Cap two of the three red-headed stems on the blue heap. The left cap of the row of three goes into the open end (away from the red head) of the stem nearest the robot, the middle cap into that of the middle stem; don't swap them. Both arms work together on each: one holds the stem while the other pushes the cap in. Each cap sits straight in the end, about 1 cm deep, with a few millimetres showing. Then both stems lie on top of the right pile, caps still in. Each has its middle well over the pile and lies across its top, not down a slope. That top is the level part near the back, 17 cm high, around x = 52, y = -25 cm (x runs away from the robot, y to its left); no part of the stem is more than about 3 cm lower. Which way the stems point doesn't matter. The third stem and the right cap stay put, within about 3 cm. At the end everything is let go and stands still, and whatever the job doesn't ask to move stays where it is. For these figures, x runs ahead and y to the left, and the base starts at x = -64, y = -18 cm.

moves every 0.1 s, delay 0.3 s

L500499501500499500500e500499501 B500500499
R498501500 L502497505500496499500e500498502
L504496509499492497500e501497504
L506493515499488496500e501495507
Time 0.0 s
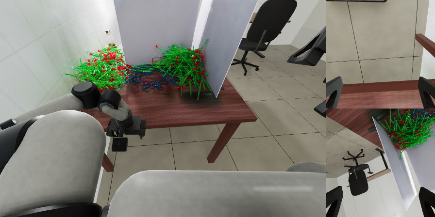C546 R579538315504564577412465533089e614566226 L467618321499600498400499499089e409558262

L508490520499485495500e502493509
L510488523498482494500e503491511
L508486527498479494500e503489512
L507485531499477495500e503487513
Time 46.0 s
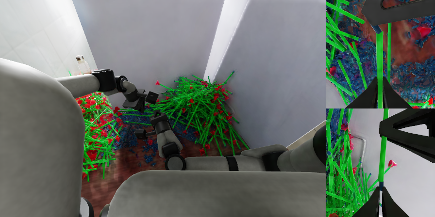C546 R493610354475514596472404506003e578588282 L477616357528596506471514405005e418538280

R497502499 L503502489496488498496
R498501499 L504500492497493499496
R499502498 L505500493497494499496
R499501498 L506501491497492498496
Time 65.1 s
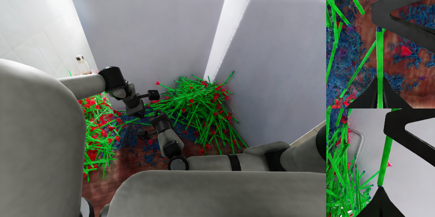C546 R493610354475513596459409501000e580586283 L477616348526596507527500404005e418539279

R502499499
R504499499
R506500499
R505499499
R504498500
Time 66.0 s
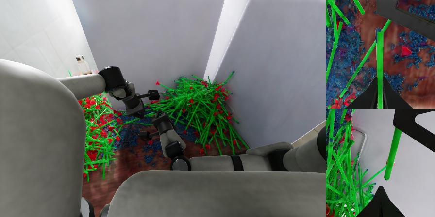C546 R496610354475513596458409502000e581585283 L477616348526596507527500404005e418538279

R499498500
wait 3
L502493502500503501496
L503487504499506502496
L508472510499511505496
L511460516500515507496
L514453519501518507496
L513453519501518507496
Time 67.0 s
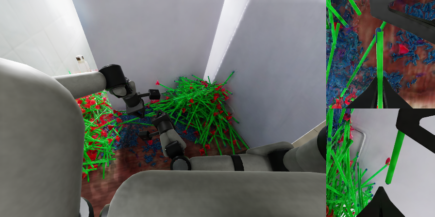C546 R496610354475513596459409502000e582585283 L478612348523597503520498402005e419535281

L509466513500513506496
L507477508500509504496
L503491503500504502496
hold
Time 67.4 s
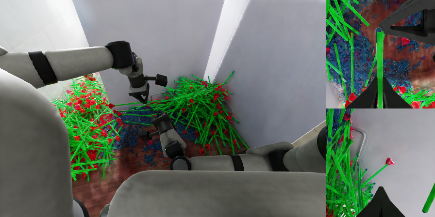C546 R496610354475513596459409502000e582585283 L482595355514599499498499400005e424528285

hold
hold
hold
L502501503e502501502
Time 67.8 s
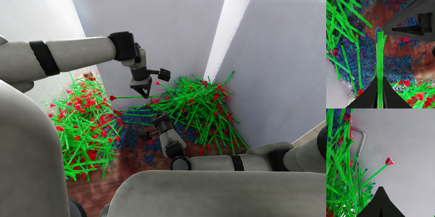C546 R496610354475513596459409502000e582585283 L483593355513599498494499400005e426526287

L509502513503501500496e506505508
L519502526507503500496e513510517
L530502537510504499496e521515524
L542502546512505499496e529519529
L552504549513506498496e537522532
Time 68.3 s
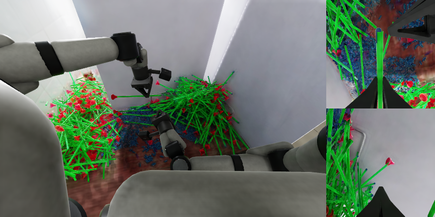C546 R496610354475513596459409502000e582585283 L487593363512599504493505400005e431529292

L562503548514507497496e543523532
L569500544514507497496e549522529
L573498539514506497496e554520526
L577497532513506497496e556518521
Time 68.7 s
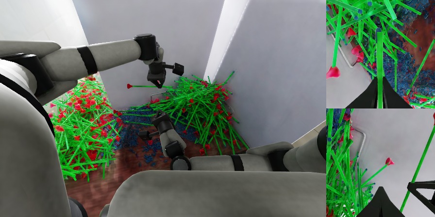C546 R496610354475513596459409502000e582585283 L503595380513597520487521403005e442534301

L576496524511506497496e556515516
L572495516510506497496e553512510
L565494509509505497496e547509506
L554495505507504498496e539506502
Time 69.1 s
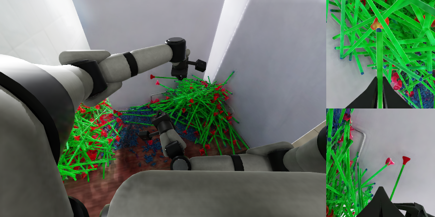C546 R496610354475513596459409502000e582585283 L530594395517592536481539410005e462541309

L540495502505503498496e529503501
L525496501503502498496e517502500
L511498501e507501500
hold
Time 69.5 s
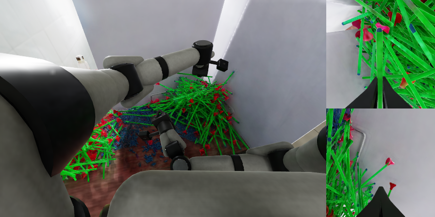C546 R496610354475513596459409502000e582585283 L551592397521587544477548415005e478544311

hold
hold
hold
hold
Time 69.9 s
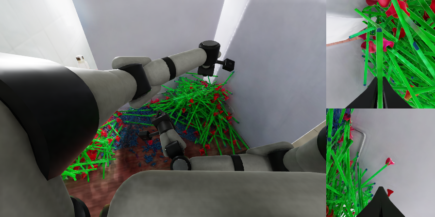C546 R496610354475513596459409502000e582585283 L554591397522587545477549416005e481544311

hold
hold
L499505502
L499510504
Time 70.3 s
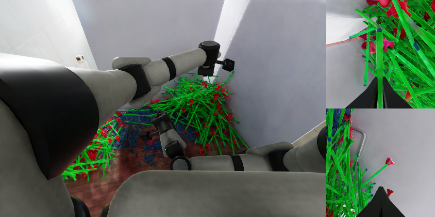C546 R496610354475513596459409502000e582585283 L554591398522587545477549416005e481545311

L500513505500500501496
L503510504
L505507503
L504504501
L502505501
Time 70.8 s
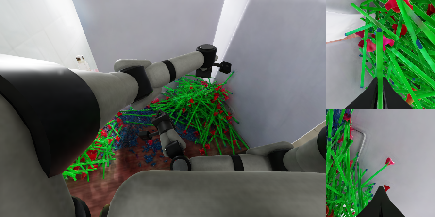C546 R496610354475513596459409502000e582585283 L553596400521587545477549416005e482546311

L502505502
L502506502
L502506501500500501496
L503504501
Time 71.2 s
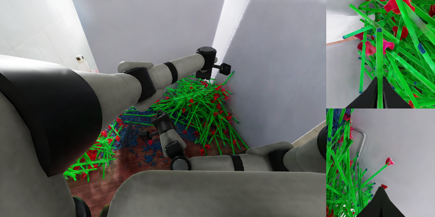C546 R496610354475513596459409502000e582585283 L553599401521587545477549416005e485546311

L504503501
L503503501
L502504501
L502504501
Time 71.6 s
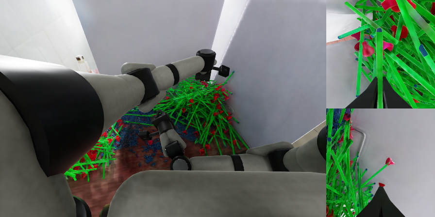C546 R496610354475513596459409502000e582585283 L553601401521587545477549416005e486547311

L502503501
L502503501
L502504501
L502504501
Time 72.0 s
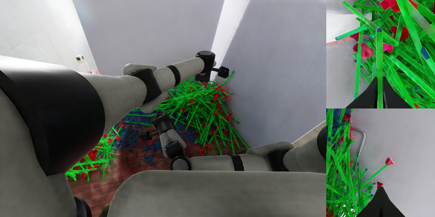C546 R496610354475513596459409502000e582585283 L553603402520587545477549416005e487547311

L502504500
L503503500
L503502499
L502500499
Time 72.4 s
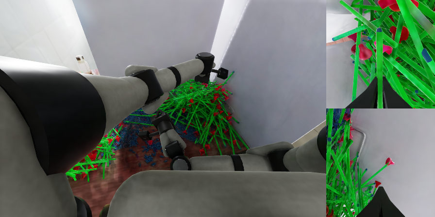C546 R496610354475513596459409502000e582585283 L553605402520587545477549416005e488548311

L502499499
hold
hold
R500502500498501500500 L500499500501499500514
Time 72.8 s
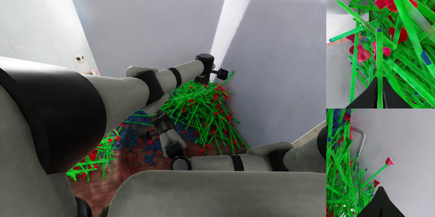C546 R496610354475513596459409502000e581585283 L553605402520587545477549416005e488548310

R499503500496501500500 L501499500501499500512
R499506500491503500514 L501499500500500500510
R498507500488504500506
R496507499487504501505 L500493497
R496508499486504501500 L499488495
R497507499489503501500 L497489495
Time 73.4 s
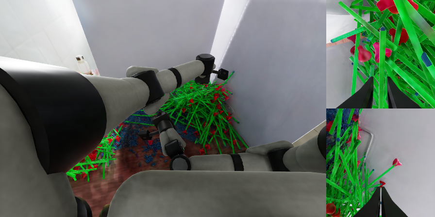C546 R496613355480526594459410516005e581584284 L554605402521587546477550416016e488548311

R497504499492502501500 L494489496
R498505499493502500500 L493488494
R498503500494502500500 L495487493
R498502500494502501500 L494486494
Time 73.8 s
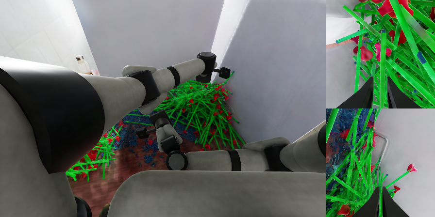C546 R495616354483539591460413530003e579584286 L554602400521586546477550416016e485548311

R499503500493502501500 L494487493
R499502501495502500500 L494489494
R499502501496502500505 L495490493
R499503500495502501505 L495490491
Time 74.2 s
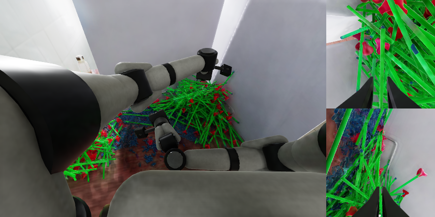C546 R495618354485547587461417539003e578583287 L553596397521586546477550416016e481547311

R500503501495502501500 L496489489
R499502501495502500500 L495489490
R498502500495502500500 L495490490
R498502500495502501500 L494490490
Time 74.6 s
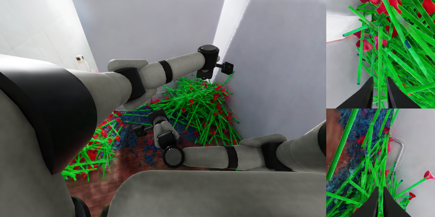C546 R495619354487554584462420546005e577583288 L552592393521586546477550417016e477545311

R500503501495502500500 L495490489
R500502500496501500500 L496491492
R498501500497501501500 L496492492
R499502500496502501500 L495491490
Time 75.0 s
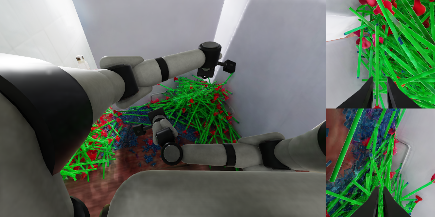C546 R494620354489559580463423552005e576582288 L551588390521586546477550417016e473544311

R499504500495502500500 L495490489
R499504500495502500500 L495489489
R499503501495502500500 L495490489
R499502501495502500500 L496490489
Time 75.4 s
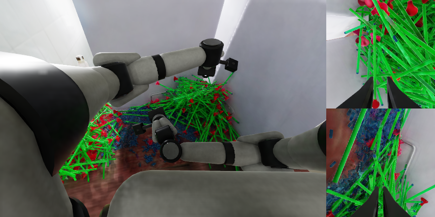C546 R494621354490563577464425556005e576582289 L550585386521586546477550417016e471542311

R499502500496501500500 L496490489
R499503500496501500500 L496490489
R500505500494502500500 L495490489
R499505501492503500500 L495490489
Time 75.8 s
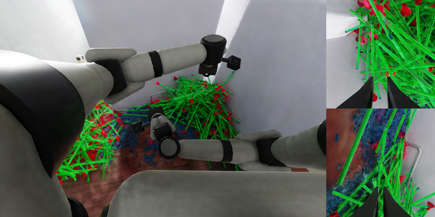C546 R493621354491567573466429561005e574582290 L550581382521586546477550417016e468539311

R498505501492503500500 L495490488
R498506501492503500500 L496491488
R499505500494502500500 L496494492
R499507501490503500505 L497497497
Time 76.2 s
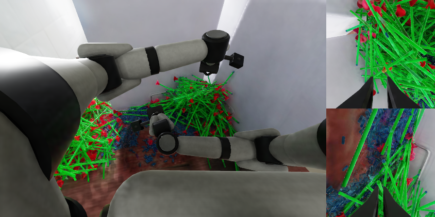C546 R493624354493575565469436570005e573581291 L549576377521586546477550417016e466537310

R499512500485504499505 L497500499
R498512502483505500505 L498500499
R496511500482505500500 L498500499
R497512499482506500500 L498501499
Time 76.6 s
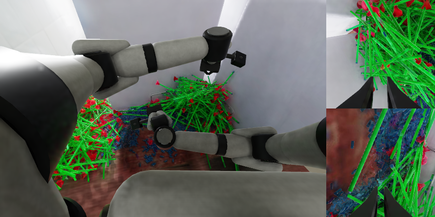C546 R493626354495584555472447580009e570581293 L548575376521586546477550417016e465536310

R496512499482505500500
R496512500482505500500e484488512
R497512500482506500500e484484514
R497508502487505499505
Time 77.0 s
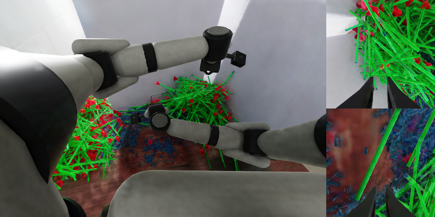C546 R492631354498595531479469593011e565579296 L548575376521587546477550416016e465536310

R498507503491504500505
R497509498492502500500
R499509498492502500500e492491506
R499510497494501500500e494489506
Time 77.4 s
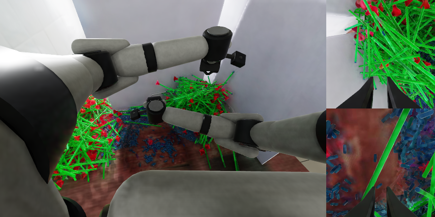C546 R491635354500599512485488598015e560576300 L548575376520587545477549416016e464536310

R501506503499501499500
R499506501499500499500
R499508498498500499500
R499508498498501500500
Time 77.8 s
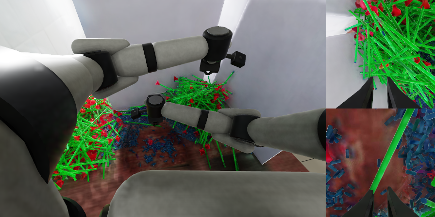C546 R491638355499600505488495599015e558574301 L548575376520587545477549416016e464536310

R499508498e497494503
R499508498497500500500e497493504
R503505502
R500503500
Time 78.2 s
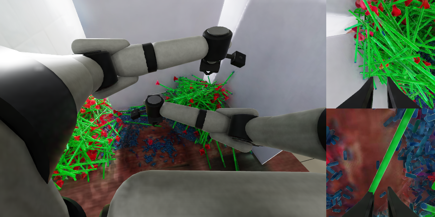C546 R490640354498600501489498599015e556573302 L548575376520587545477549416016e464536310

R499505498
R500507499
R500508499
R501509498e497497501
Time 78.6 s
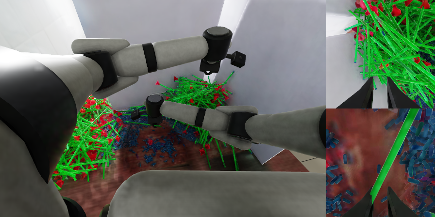C546 R490641354499600501488499599015e556572302 L548575376520587545477549416016e464536310

R501509498e497497501
R502505500
R500502500
hold
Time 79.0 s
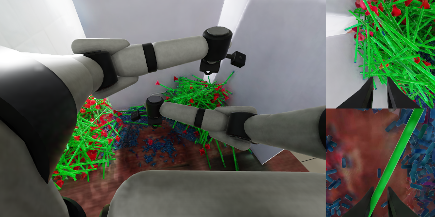C546 R490644354498600500489500599015e555572302 L548575376520587545477549416016e464536310

R500502499
R501502499
R501502499
R501502500
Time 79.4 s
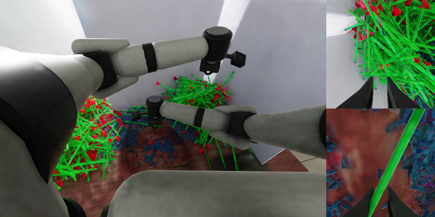C546 R490644354498600500489500599015e555572302 L548575376520587545477549416016e464536310

hold
hold
hold
hold
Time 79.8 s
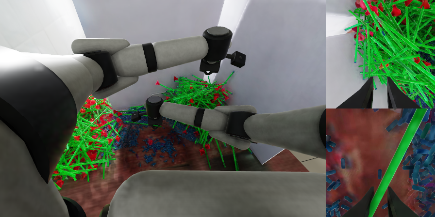C546 R490644354499600500489500599015e555572302 L548575376520587545477549416016e464536310

R500504499499500500500
R501508499
R501506500
R500506499
R499506500
R500507499
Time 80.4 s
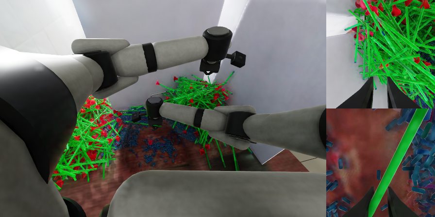C546 R491646354500600500488500599015e554572302 L548575376520587545477549416016e464536310

R500507499
R500506500
R500505499
R500504500
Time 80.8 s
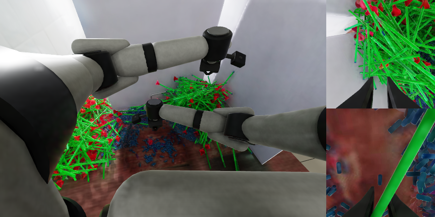C546 R491648354500600500488500599015e554573302 L548575376520587545477549416016e464536310

R500502500
hold
hold
hold
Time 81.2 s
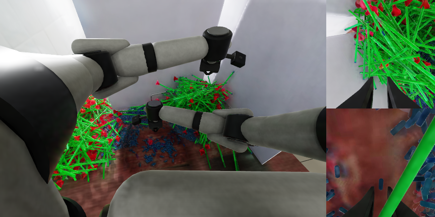C546 R490650354500600500487500599016e553573301 L548575376520587545477549416016e464536310

R500501500500502500484
R500501500500501500484
R500500500500500500504 B500500500
R500500500500500500505
R500500499500500500505
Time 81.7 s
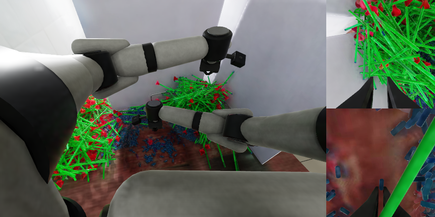C546 R490650354500600500488500599003e553574301 L548575376520587545477549416016e464536310

hold
hold
R500500500500500500495
R500500500500500500495
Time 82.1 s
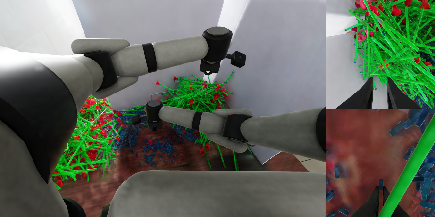C546 R490650354500600500488500599005e553574301 L548575376520587545477549416016e464536310

hold
hold
hold
R500497500
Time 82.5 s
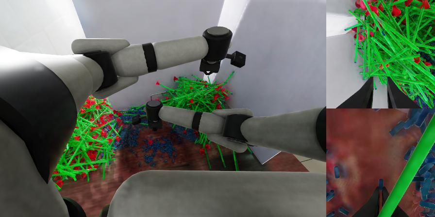C546 R490650354500600500488500599003e553573301 L548575376520587545477549416016e464536310

R500494500
R502490500502500500498
R503485500504499500498
R506486501509498500498
R509488501512497500498
R511491500515497500498
R513493501517497500498
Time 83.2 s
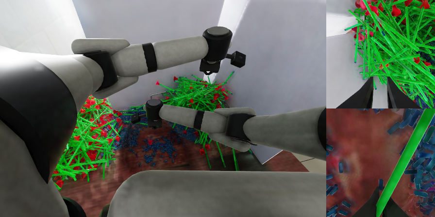C546 R490645354498600506487494599003e557573301 L548575376520587545477549416016e464536310

R512494500518496501498
R512495499518496501498
R513496497517496500498
R512495497517496500498
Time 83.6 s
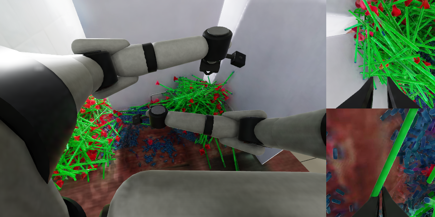C546 R493640355496595531482469593003e565574299 L548575376520587545477549416016e464536310

R511494499517497501498
R511495498517497501498
R511495497517496500498
R510496496517496500498
